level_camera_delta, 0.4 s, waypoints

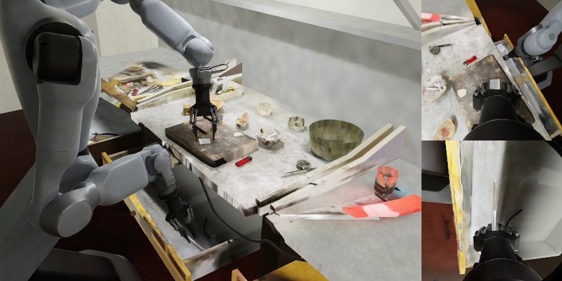R -63 889 963, 38 92 -14, 73 -20 66, 22. L -19 640 1190, 6 94 -35, -99 0 -16, 56. Camera 683, 0 48 88, 100 0 0

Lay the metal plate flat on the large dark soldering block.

R505453486500500500501 L492453507500500500499
